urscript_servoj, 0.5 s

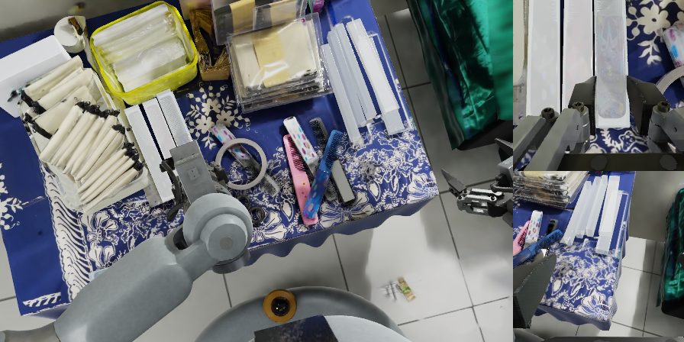R joints -121 70 71 135 26 -30 -33, 290 -333 190, 76 23 -61, 27 -96 -2, 98. L joints 37 -58 37 -112 -89 15 -84, 410 91 32, 52 8 -85, 15 -99 0, 27. Camera 157 37 1153, 19 -5 -98, -24 -97 0
servoj([-2.1051, 1.2297, 1.2413, 2.3577, 0.4479, -0.5171, -0.5773]) # right
rq_move(0) # right
servoj([0.6509, -1.0174, 0.6389, -1.9562, -1.5599, 0.2619, -1.4705]) # left
rq_move(186) # left

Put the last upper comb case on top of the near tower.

servoj([0.6406, -0.9539, 0.6447, -2.0824, -1.6027, 0.3147, -1.4965]) # left
rq_move(255) # left
